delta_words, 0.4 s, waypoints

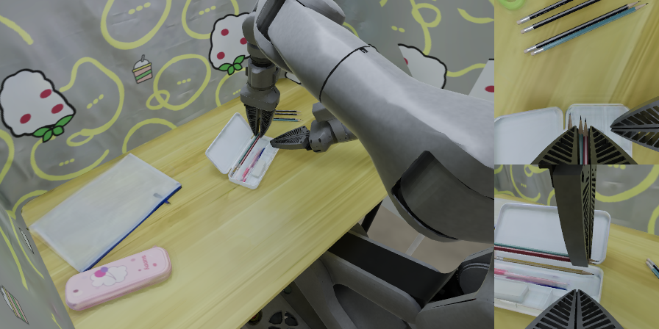R 90 697 744, -87 46 20, 22 -1 98, 0. L 42 666 759, 1 100 5, 91 1 -42, 10. Camera 722, 1 73 68, 100 -1 0

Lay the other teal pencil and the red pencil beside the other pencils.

R right 2 down 3 near 1 tipaway 0 L right 63 up 31 away 39 tipaway 4 cw 23 tipleft 5 close 4
